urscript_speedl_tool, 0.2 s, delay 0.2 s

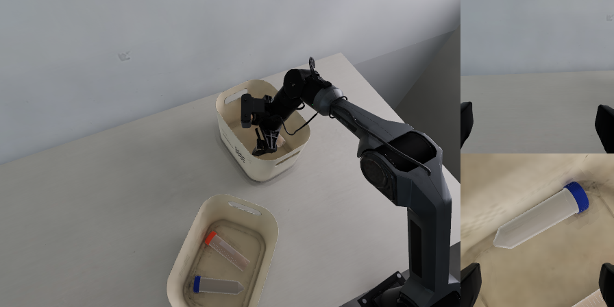R 73 667 442, -36 93 1, 2 -1 100, 95. L -250 489 -98, -46 10 89, 89 10 45, 99. Camera 754, 0 86 50, 100 0 0

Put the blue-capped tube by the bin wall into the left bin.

speedl(in_tool([-0.043, -0.035, 0.076, 0.06, 0.04, 0.48]), a=5) # right
rq_move(9) # right
speedl(in_tool([0.000, 0.000, 0.000, 0.00, 0.00, 0.00]), a=5) # left
rq_move(0) # left
